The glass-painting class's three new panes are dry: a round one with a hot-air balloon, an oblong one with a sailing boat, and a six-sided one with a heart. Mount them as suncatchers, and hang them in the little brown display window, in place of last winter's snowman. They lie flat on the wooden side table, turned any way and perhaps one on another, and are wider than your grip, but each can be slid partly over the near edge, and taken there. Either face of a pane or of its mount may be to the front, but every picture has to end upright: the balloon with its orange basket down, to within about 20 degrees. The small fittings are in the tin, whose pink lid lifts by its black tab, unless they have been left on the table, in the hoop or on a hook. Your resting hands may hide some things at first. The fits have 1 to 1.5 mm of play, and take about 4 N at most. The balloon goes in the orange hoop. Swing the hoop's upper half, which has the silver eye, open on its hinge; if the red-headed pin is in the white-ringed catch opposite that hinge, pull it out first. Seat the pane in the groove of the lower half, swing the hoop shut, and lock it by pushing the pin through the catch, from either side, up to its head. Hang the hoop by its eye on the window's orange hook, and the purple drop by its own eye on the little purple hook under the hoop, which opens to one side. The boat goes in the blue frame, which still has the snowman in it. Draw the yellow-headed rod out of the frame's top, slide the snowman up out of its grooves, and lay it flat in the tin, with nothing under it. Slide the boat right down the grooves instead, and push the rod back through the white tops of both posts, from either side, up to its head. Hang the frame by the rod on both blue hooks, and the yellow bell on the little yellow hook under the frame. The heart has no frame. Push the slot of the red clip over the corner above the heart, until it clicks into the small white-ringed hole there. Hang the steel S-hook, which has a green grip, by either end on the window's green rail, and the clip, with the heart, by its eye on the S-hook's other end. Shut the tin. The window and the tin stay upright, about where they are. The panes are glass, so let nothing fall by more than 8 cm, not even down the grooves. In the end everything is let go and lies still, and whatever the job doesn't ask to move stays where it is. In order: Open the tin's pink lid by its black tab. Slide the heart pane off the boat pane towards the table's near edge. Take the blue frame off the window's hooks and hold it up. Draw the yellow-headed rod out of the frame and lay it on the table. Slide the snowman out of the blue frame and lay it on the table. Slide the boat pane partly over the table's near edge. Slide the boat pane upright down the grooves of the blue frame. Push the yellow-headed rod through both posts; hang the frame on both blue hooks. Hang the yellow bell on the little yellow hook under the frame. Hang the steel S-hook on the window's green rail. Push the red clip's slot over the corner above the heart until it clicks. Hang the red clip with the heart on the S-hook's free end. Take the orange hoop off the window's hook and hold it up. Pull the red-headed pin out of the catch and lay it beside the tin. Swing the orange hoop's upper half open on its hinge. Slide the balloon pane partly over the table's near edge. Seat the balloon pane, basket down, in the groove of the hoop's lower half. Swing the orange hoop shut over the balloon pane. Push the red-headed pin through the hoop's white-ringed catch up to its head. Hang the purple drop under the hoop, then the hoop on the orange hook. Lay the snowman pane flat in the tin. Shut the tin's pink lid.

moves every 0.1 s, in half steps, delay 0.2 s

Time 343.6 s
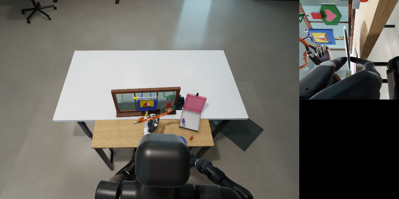C556 R554789347440498580500600503003e624762272 L516743378578443527459487590012e460790298

R511434502524476471500
R513438506525476469500
R513442506527476470500 L510516499496504514492e492502494
R511444505527476470500 L518534498491508528492e476502496
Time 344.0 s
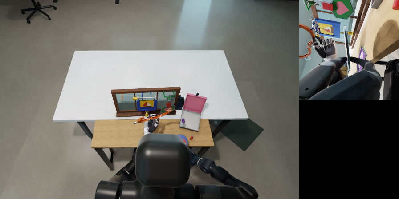C556 R555780347431499572515598516003e628755275 L516743378578443527459487590012e459790298

R514448504525476469500e533430529 L519542496488508536492
R513446506525476469500e533426529 L518542498490508537492
R517440511530478469500 L523540494492510538492
R514440512529478471500 L525540495492510538492
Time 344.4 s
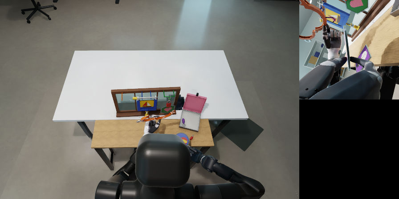C556 R556772346420504560529590533003e633746279 L519750378589462527466486593012e455790298

R512448508526476472500 L524536497493510536492
R511446512527476470500 L524534497493512536492
R512450515527478470500e517428521 L524534497493512536492e460476543
R509452516527476470500e514426522 L524532497495510537492e461472551
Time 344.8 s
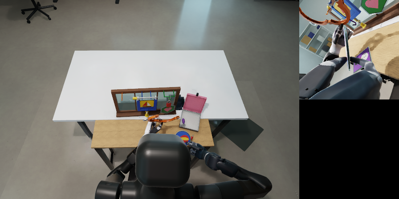C556 R559764348413511548538576553003e637735283 L524760377597488523476487596012e448788302

R513448520529476471500 L524532499495510537492
R515446524529478471500 L524530499493510536492
R514458522527480470500 L523528501495512540492e435370652
R511460524527478470500e506438516 L520522506503514545492
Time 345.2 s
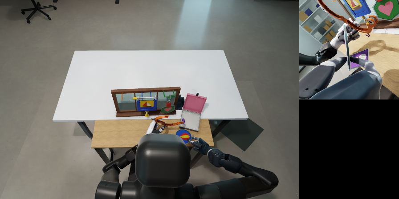C556 R560757350409521536541559570003e639725286 L529769375598511516485493599012e441779314

R511462527526478472500e503436517 L511498512508508527492
R514450533530478472500 L506490509507504512492
R515448539533480472500 L500494507e498464528
R512466529526478472500 Le500466526
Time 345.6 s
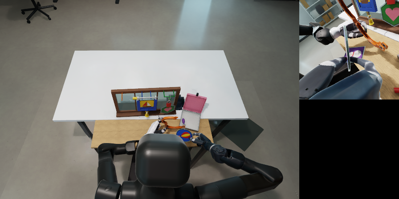C556 R561752354409533526538538584003e640717289 L531772376595529510492489599012e435764331

R509470530523478472500e496454517 L498494506
R511472531523480472500e495452518 L498492506
R510452540530478472500 L498498503
R509446544535478473500 Le499478516
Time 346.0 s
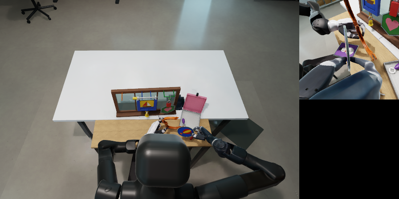C556 R564751357414548516529521593003e639711291 L531772376595530510493490599012e435760334

R507468533526478472500 Le499474519
R505474532523480472500e492466519
R487470537525480476500
R473468537525482481500
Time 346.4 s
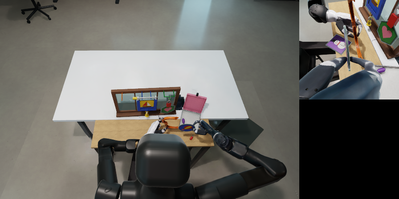C556 R566747364422561513516500599003e638706295 L531772376595530510493489599012e435758336

R470482523515486488500
R469494511508492496500
R473494508e487484527 Le502484511
R473500504e488482526 Le502484511
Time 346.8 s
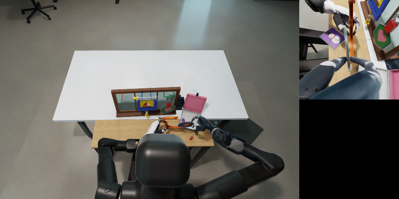C556 R563744369427567514508487599003e636703300 L531772376595530510493489599012e435757336

R471484505504496501500
R471480507506496502500
R477496502
R478502500e487482520
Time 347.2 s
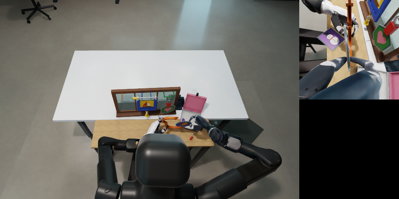C556 R559745370427567514508487599003e634701304 L531772376595530510493489599012e435756337

R484502499e488474518
R483482503506496502500
R484470509511496502500
R494492501
